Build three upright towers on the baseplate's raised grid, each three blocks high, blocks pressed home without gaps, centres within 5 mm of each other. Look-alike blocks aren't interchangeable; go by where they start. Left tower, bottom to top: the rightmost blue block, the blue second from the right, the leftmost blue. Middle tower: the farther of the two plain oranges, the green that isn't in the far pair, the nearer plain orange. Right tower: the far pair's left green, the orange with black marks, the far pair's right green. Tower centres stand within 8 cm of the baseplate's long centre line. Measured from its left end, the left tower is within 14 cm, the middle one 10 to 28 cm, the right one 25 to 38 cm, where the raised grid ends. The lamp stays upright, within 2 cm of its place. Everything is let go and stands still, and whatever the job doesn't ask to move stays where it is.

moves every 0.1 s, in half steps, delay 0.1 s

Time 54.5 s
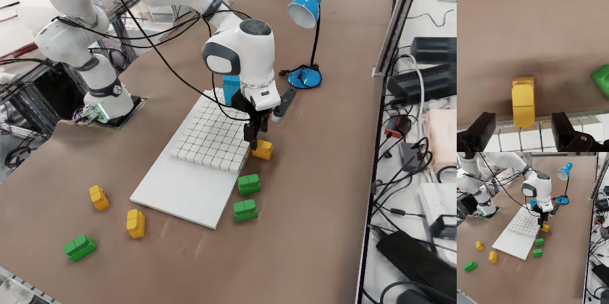C549 R504663399499600499453498412063e411535446

R510490497502494499500
R509492498503494500500
R507492500503494500500
R507494500
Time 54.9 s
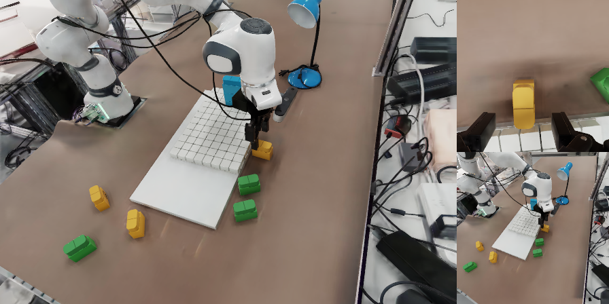C549 R505663399500600499454499411063e411535446

hold
hold
hold
R500504503
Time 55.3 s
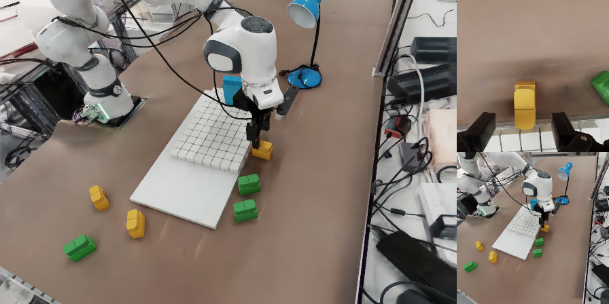C549 R506662398500600500455500411063e412535446

hold
hold
hold
hold
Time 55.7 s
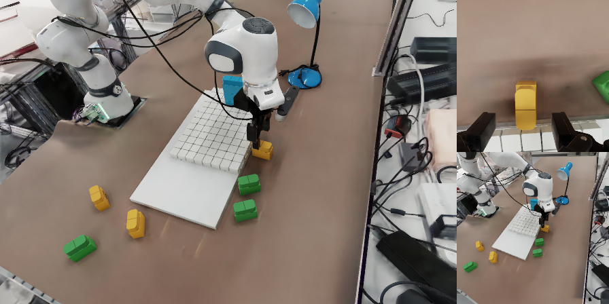C549 R506662399499600500455499411063e412536447

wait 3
R502512499
R503524498
R503544498
R505558496
R508560494
R511556494
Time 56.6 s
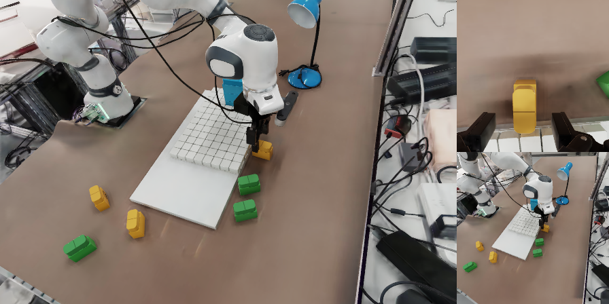C549 R505668399497600501455499411063e414538446

R512538493
R512524493
R512510493498500494482
R511502494498500494482
